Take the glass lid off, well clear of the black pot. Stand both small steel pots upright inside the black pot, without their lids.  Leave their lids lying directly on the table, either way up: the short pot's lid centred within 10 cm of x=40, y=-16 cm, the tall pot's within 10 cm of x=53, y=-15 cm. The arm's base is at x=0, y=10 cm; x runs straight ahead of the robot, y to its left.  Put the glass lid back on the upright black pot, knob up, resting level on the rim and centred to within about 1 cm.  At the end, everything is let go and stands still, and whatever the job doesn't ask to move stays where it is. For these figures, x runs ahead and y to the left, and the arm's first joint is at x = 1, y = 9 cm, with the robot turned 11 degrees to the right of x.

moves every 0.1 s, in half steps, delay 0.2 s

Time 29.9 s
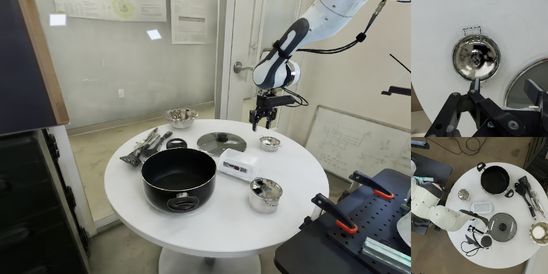C527 R569605474501600500409501459070e602468387

R535490497501494502500
R529490499501494502500
R523490501501494502500
R517490503501494502500
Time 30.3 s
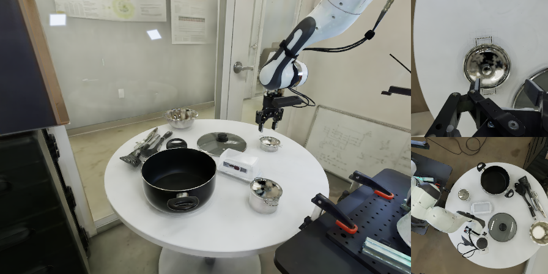C527 R574605473501600500409501459070e604467387

R510492503501494502500
R508492504501494502500
R509492506501494502500
R512492506501494502500
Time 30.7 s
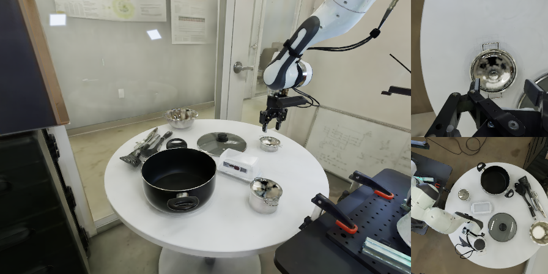C527 R578605472501600500409501460070e606465386

R510492507501494502500
R505492507501494502500
R499492508501494502500
R494492509501492502500
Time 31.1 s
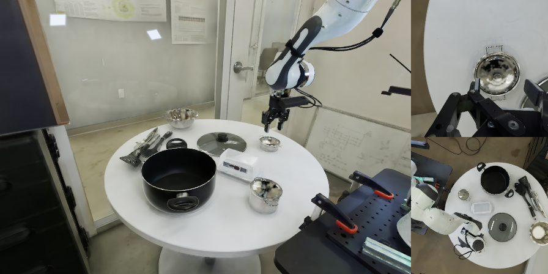C527 R581605472501600499408501460070e607465386

R493492507501492502500
R493492507501494502500
R493492507
R493494507
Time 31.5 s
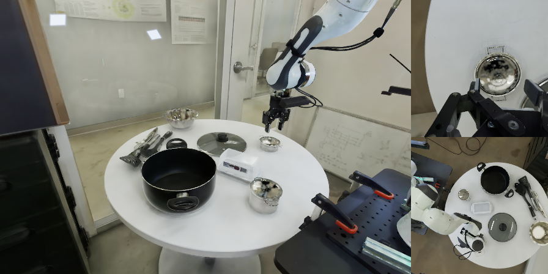C527 R581604472501600500409501458070e607465386

R493498505
R495500503
R495502503
R497502502
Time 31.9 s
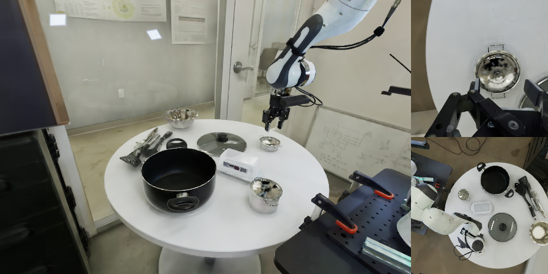C527 R580604473501600500410501457070e607464386

R498502504
R500502503
R501502504
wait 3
R500504500
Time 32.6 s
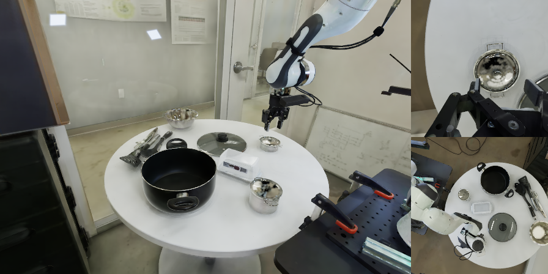C527 R580603473500600500410500457070e607464386

R500504500
R500504500
R500522503500500500469
R498536504500500500469
R499542506500500500472
R499542508500500500483
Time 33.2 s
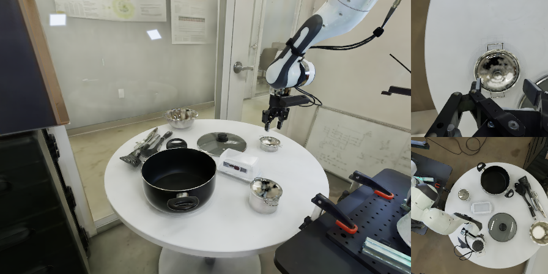C527 R580604473500600500410500457062e607465386

R498538511503500500493
R498530511
R500526510
R500518510
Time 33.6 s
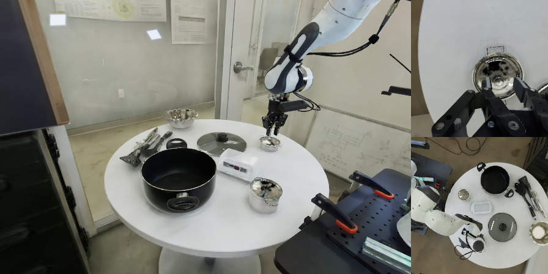C527 R580611473500600498410499457039e607469389

R500516510
R501518509
R501518509
R501514509
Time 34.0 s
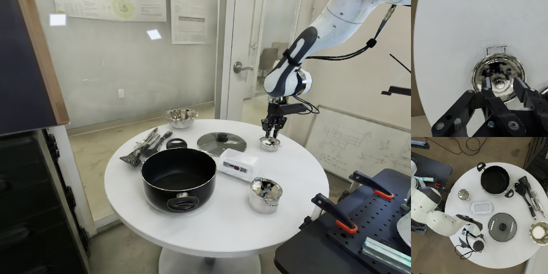C527 R579613473500600498409499458039e607471390

R501508509
R503504510
R503502510
R503502508
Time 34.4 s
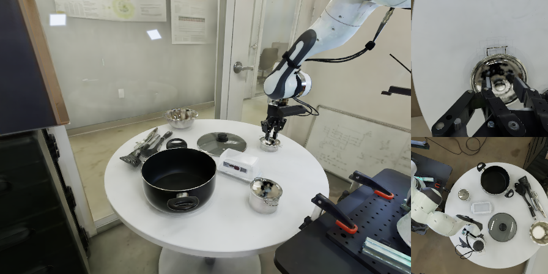C527 R579615473500600498409499458039e607472390

R505502504
R506502501
hold
hold
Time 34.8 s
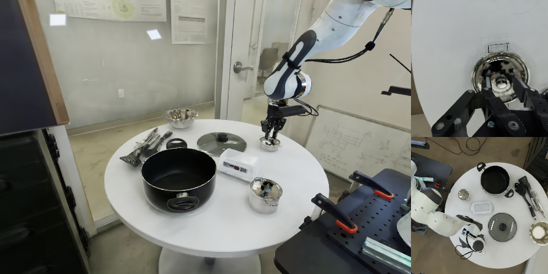C527 R580615474499600500409499458039e606472391

hold
hold
hold
hold
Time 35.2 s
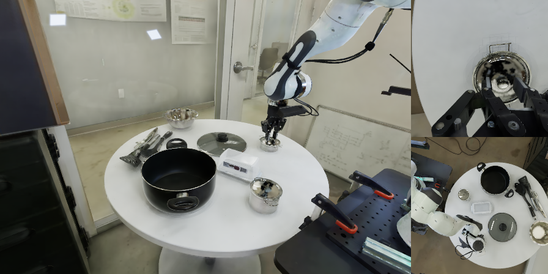C527 R580615474500600500410500457039e606473391

hold
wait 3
R499498498500500500461
R499498498500500500461
R499498498500500500464
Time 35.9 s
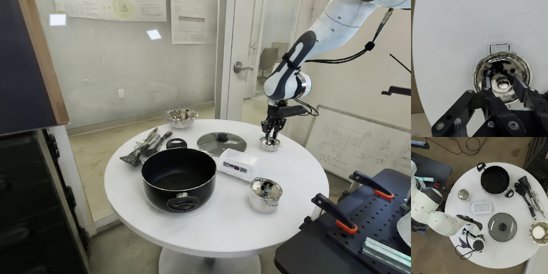C527 R580615474500600500410500457036e606473390

R499498498500500500474
R499498498500500500483
R499498498500500500483
R499498498500500500483
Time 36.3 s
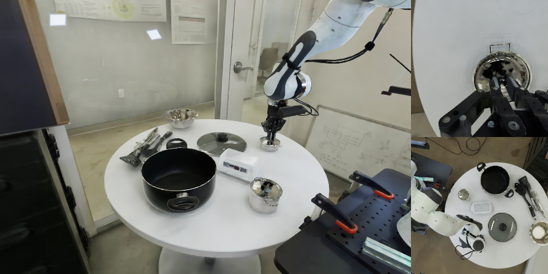C527 R580615474500600500410500457017e606472390

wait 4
R500478497
R500458497
R500440497
R501426494
R500440490
R501460484494500499490
